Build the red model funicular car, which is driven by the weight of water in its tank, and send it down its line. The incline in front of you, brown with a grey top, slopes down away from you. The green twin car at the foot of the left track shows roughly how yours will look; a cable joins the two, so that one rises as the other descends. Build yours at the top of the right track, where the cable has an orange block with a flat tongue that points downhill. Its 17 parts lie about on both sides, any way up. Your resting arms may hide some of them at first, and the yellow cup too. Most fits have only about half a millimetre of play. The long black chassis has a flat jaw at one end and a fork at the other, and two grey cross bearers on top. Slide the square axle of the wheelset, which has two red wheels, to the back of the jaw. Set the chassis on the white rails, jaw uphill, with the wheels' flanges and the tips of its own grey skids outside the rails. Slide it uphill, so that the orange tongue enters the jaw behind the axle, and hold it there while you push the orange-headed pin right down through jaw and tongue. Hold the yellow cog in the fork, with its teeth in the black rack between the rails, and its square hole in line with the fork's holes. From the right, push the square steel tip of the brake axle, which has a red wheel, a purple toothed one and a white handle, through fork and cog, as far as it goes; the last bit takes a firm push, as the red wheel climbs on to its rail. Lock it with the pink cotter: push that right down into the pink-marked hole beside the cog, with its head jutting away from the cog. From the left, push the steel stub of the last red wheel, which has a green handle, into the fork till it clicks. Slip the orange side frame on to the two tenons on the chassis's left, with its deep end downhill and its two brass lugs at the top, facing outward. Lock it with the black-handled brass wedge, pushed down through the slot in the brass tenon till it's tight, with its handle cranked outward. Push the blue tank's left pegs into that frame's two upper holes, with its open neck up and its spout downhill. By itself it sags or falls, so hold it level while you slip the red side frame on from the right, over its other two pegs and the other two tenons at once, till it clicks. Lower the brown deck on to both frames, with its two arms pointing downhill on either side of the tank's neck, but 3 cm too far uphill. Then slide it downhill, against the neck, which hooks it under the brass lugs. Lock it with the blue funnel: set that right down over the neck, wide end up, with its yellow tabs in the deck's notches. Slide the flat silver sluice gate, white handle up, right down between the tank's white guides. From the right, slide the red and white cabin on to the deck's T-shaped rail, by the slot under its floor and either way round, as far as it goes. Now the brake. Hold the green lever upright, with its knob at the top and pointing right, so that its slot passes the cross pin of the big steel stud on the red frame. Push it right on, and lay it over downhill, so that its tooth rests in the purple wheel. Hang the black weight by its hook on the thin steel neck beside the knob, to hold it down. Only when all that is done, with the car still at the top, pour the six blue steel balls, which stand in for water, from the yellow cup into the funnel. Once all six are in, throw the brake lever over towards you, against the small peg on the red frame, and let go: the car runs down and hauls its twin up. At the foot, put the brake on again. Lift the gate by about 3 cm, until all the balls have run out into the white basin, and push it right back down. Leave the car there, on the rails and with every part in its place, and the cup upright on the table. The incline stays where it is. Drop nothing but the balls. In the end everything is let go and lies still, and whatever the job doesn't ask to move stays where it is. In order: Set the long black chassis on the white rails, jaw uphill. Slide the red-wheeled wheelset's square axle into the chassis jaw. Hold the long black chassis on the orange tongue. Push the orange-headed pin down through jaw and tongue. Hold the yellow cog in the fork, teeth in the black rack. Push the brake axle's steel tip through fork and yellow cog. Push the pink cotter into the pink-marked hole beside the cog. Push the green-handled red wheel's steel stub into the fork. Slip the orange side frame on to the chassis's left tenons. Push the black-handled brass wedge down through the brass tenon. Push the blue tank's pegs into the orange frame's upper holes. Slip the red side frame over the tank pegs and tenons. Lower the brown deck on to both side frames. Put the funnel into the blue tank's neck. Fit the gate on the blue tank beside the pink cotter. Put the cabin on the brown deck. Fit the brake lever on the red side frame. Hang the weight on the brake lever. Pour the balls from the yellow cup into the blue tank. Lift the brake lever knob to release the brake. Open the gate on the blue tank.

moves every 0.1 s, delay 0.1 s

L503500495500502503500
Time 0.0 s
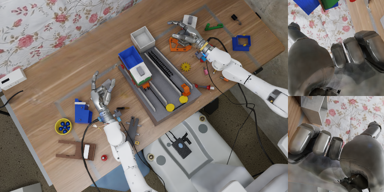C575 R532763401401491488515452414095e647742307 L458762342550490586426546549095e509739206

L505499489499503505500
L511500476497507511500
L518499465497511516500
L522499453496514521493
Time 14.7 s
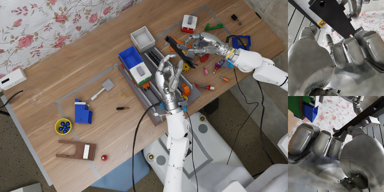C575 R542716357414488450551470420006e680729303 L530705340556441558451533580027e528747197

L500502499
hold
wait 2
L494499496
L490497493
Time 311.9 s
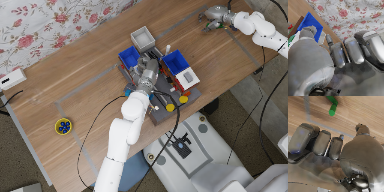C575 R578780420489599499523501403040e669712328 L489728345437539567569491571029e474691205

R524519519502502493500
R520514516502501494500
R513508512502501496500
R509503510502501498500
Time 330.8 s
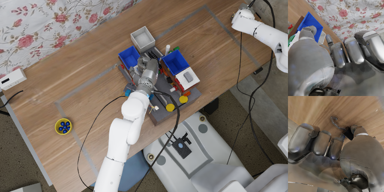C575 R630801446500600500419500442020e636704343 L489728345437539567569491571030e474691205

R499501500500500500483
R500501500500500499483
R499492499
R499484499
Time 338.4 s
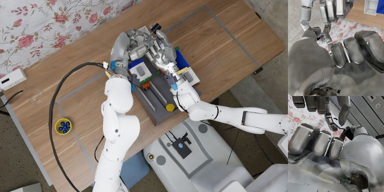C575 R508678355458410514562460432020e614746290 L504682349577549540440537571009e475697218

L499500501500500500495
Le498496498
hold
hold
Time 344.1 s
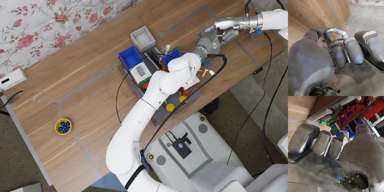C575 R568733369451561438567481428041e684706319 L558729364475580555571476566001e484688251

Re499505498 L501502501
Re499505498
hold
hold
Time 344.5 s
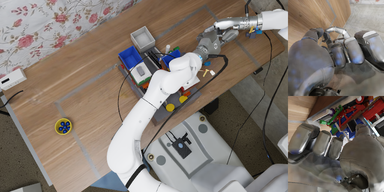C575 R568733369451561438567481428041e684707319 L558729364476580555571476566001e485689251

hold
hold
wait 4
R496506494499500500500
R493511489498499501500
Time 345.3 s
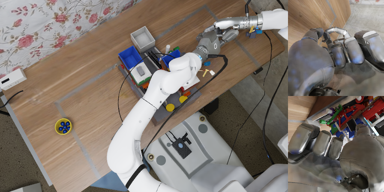C575 R568733369451561438567481428041e684707319 L558730364475580555571476566001e485689251

R493512488
R494511490
R494508492
R495508493
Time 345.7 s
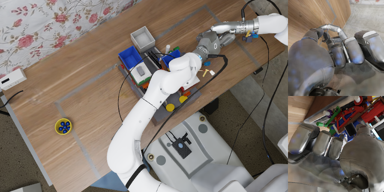C575 R565736365451560437568481429041e683709318 L558730364475580555571476566001e485689251

R497507495
R497506495
R497506494
R497506494
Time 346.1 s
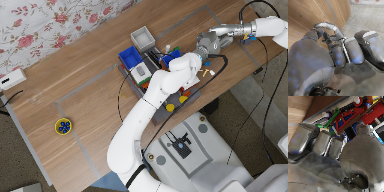C575 R564738363451560437568481429041e683710318 L558730364475580555571476566001e485689251

R498504497499500500487
R498502498499500500487
R498500500500500500485
R498499500500500500492
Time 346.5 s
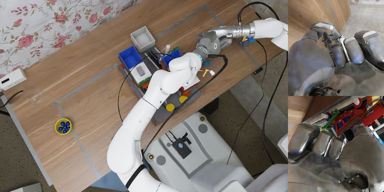C575 R563739362451560436568481429027e683710318 L558730364475580555571476566001e485689251

R499500500500500500479
R500500499500500500481
R500500499500500500483
R500500499500500500483
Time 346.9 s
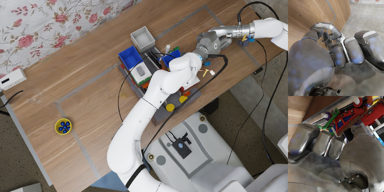C575 R562739362451560437568481429020e683710318 L558730364476580555571476566001e485689251

R500500499500500500483
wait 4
L500500500500500500514
L500500500500500500509
L500501500500500500511
L500501500500500500507
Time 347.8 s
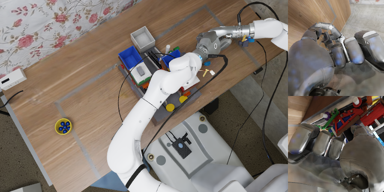C575 R562739362451560436568481429020e683710318 L558730364476580555571476566010e485689251

L504497496500500500508
L507494491500500500505
L513487483
L516483478
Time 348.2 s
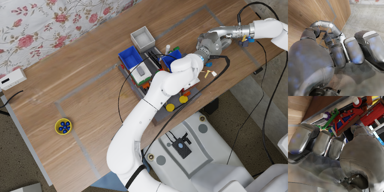C575 R562739362451560436568481429020e683710318 L559728362475580555571477566016e485689251

L512488485
L505495494
hold
hold
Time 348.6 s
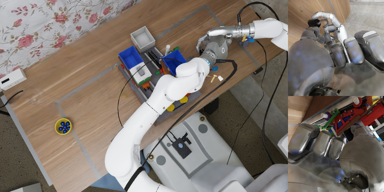C575 R562739362451560436568481429020e683710318 L562725358475579555571476566017e483689249

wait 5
R501500501502499499490 L499498496500499500500
R502499502505499498490 L497495492499498500500
R505498507511500495490 L492489481499495500500
R508498511517500493490 L488484474499493501500
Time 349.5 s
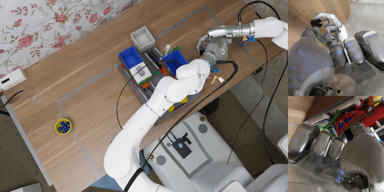C575 R563740363453564439568482429020e684709318 L562723355474580554569477568017e482688247

R512507527515507494490 L486480466499492501500
R515515541512513496490e507506489 L484477462499491501500
R516531545502519500490e502522485 L485478465499492501500
R513537545494522506490 L487481470500493501500
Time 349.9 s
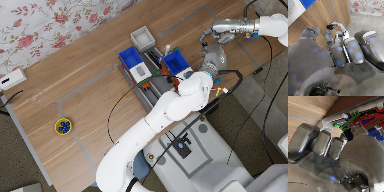C575 R568745378449576460554492416020e686709315 L555715340466582547560480578017e477686237

R514549541490522507490 L490484477500494500500
R514554537488521506490 L492487481500495500500
R514552537489519504490 L494492488500497501500
R513546541491518502490 L496494493
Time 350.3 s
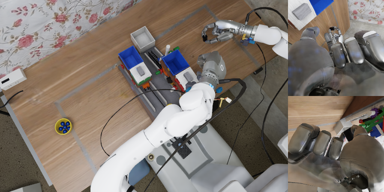C575 R574762392434567466531483406020e683718312 L552711332463582544554481582017e474684231

R500526545498510499490 L498496497
R487509546504502497490 L499498500
R464493527508491499490 Le501504501
R448491505509484501490
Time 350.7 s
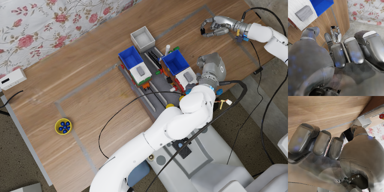C575 R573773408433568472522481404020e673724316 L551710331462582544554481582017e474683230

R442499482507482502490
R444505471504484503490
R451508465502485503490
R456509464502486503490
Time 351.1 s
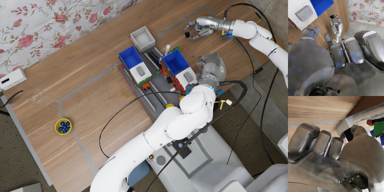C575 R550774398439569461546490412020e656726324 L551710331462582544554481582017e474684230

R464506469502489503490e472508501
R469505471501491503490
R477502478500493502490
R482501483501494501490
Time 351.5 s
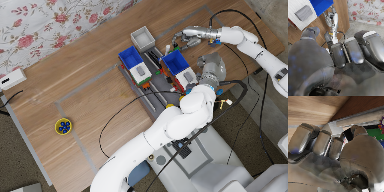C575 R539777387442568454557493418020e647729325 L551710331462581544554481582017e474684230

R487500489501496501490
R491500492501497501490
R495499497
R497498499
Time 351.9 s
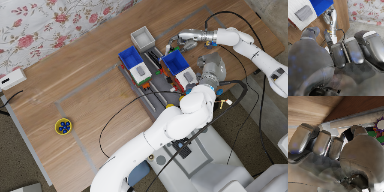C575 R535778383444568452561494421020e644729325 L551710331462582544554481582017e474684230

R497498499
R498499499
R498499499
R498499499
hold
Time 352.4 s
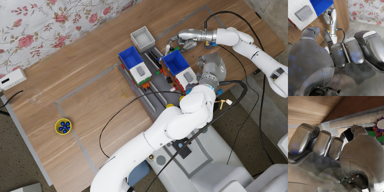C575 R535778383444567452561495421020e644729325 L551710331462581544554481582017e474684230

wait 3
R500500498501504501490
R501500497502507501490
R505502495501504500490
R505503496
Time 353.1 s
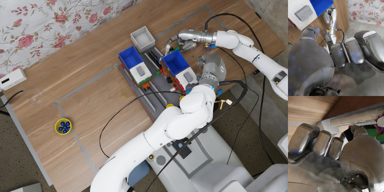C575 R534777383440568456557497418020e647731323 L551710331462581544554481582017e474684230

R503501500
R502501502
R502501501
R502501501
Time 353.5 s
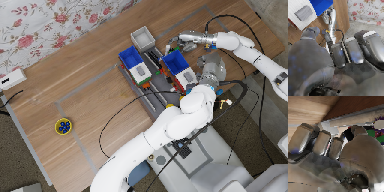C575 R535777382440568457556497418020e649731321 L551710331462581544554481582017e474684230

hold
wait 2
R501500500501503501490
R501500501502506501490
R501501499502504501490
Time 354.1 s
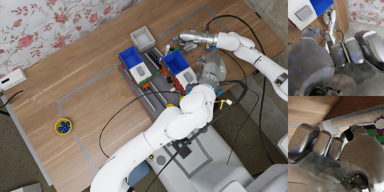C575 R535777383439568459554498416020e650732321 L551710331462581544554481582017e474684230

R500501497
hold
hold
hold
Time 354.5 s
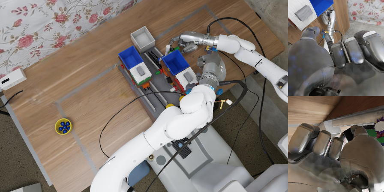C575 R535777382437568461552499415020e652733319 L551710331462581544554481582017e474684230

R499499497
R500498495499500501490
R502500494
R504501495
R504502494
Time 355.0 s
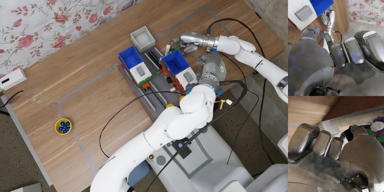C575 R536777380437567461552499415020e653733317 L551710331462581544554481582017e474684230

R504501495
R503501497
hold
hold
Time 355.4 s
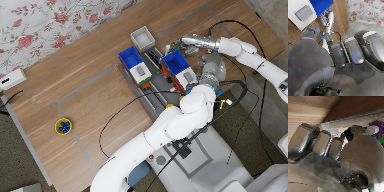C575 R537777379437567461552499415020e655734317 L551710331462581544554481582017e474684230

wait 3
R500503500501498500490
R499505500501496500490
R499507501
R499507501
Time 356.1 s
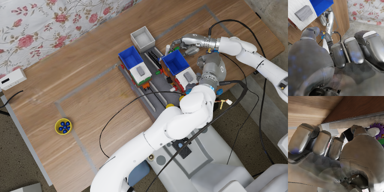C575 R537779379438567460554500416020e654733318 L551710331462581544554481582017e474684230

R500507500
R499504499
R498501499
R498500499
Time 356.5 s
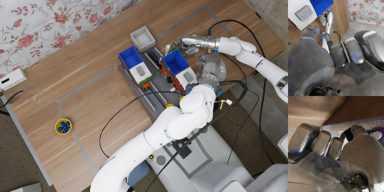C575 R538781380438567459555500416020e652733318 L551710331462581544554481582017e474684230

R498500499
R498500499
R497500498
R498500499
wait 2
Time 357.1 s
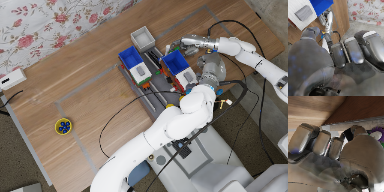C575 R537781379438567459555500416020e652733318 L551710331462581544554481582017e474684230

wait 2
R500500500500500500508 L494501500500499500500
L488501500
R500500500500500500514 L472503500500497501500
R500500500500500500513 L460504500499496501500
R504495503500501500514 L445506500499495502500
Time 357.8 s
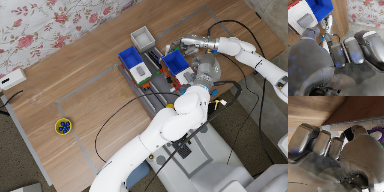C575 R537781379438567459555500416027e652733319 L542711331460581543552482583017e473683224

R508491505500501500509 L436507500499494502500
R516485509 L431509499498493502511
R521482512 L431510498498494503511
R515488510 L431511497499494503518
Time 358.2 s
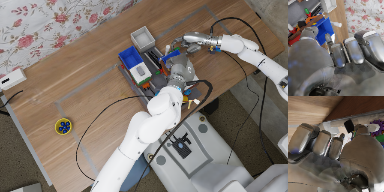C575 R541774382438567460554500416035e655732319 L518714330455580539548485587026e471680211

R507497504 L432513496499493502514
R502503499 L432516494498493502519e502503480
R502503499 L434517492498494502514e503505484
R502502499 L436520490498494502519
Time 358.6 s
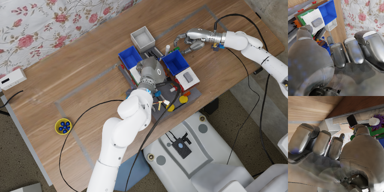C575 R543773384437567460554500416035e656731319 L495719329450579534542488590047e472679204

R502502499 L436522488498494502514
R502502500 L438525486498494502518
L439527484498493502514
L443531481498493502519
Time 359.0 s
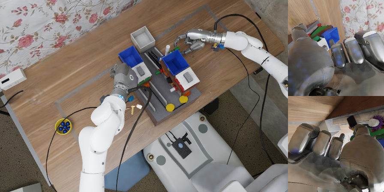C575 R543774383438567460554500416035e657731319 L470727325444578529536491593072e473680198

L445533479498494502513
L447537477498494501511e504511490
L448538475498494501507e504513492
L451541474498494501500
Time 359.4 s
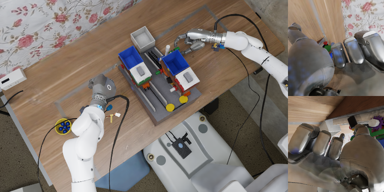C575 R543774383438567460554500416035e657731319 L448739318439576524529494595091e474682195

L453543472498494501500
L454543471498494502500
L456544470498495502500
L458545469498495501500
